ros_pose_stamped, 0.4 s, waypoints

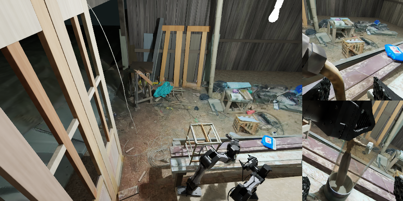R 224 -255 197, 93 36 -9, 36 -84 40, 93. L 351 -205 234, 85 -52 -12, -50 -85 15, 49. Camera -672 513 1453, 80 6 -59, 7 -100 0
right_pose: {position: {x: 0.2237, y: -0.2547, z: 0.1965}, orientation: {x: 0.684, y: 0.278, z: 0.675, w: 0.015}}
right_gripper: {position: 0.0931}
left_pose: {position: {x: 0.3511, y: -0.2050, z: 0.2339}, orientation: {x: 0.734, y: -0.145, z: 0.623, w: 0.228}}
left_gripper: {position: 0.0494}

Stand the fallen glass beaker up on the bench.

right_pose: {position: {x: 0.2247, y: -0.2546, z: 0.1959}, orientation: {x: 0.686, y: 0.274, z: 0.674, w: 0.013}}
right_gripper: {position: 0.0936}
left_pose: {position: {x: 0.2960, y: -0.1715, z: 0.2457}, orientation: {x: 0.739, y: -0.141, z: 0.615, w: 0.237}}
left_gripper: {position: 0.0902}
